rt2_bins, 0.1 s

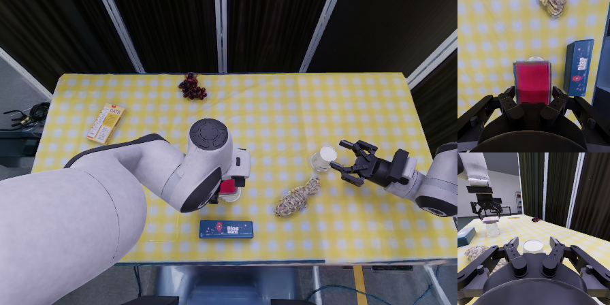R 513 -340 98, 49 86 -12, 87 -50 -1, 72. L 417 36 98, 3 1 -100, -100 3 -3, 83. Camera 197 -3 835, 39 0 -92, 2 -100 1

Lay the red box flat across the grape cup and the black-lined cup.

0 128 128 128 128 128 128 39 128 128 126 128 128 128 37
